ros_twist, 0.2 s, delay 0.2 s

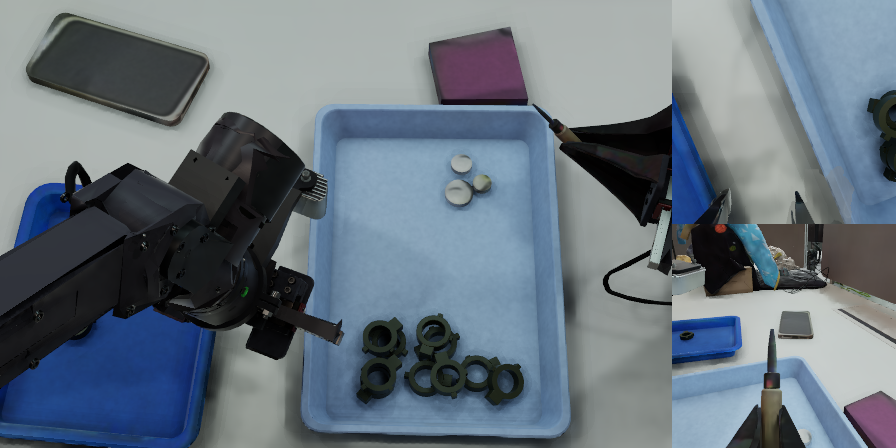R 458 -176 123, 33 94 0, 94 -33 -3, 10. L 349 66 68, 21 -13 -97, -42 -91 3, 36. Camera 12 -18 860, 46 3 -89, 0 -100 -3

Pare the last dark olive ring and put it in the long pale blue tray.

right_twist: {linear: {x: 0.000, y: 0.000, z: 0.000}, angular: {x: 0.00, y: 0.00, z: 0.00}}
right_gripper: {position: 0.000}
left_twist: {linear: {x: 0.017, y: 0.082, z: -0.004}, angular: {x: 0.11, y: 0.09, z: -0.18}}
left_gripper: {position: 0.036}
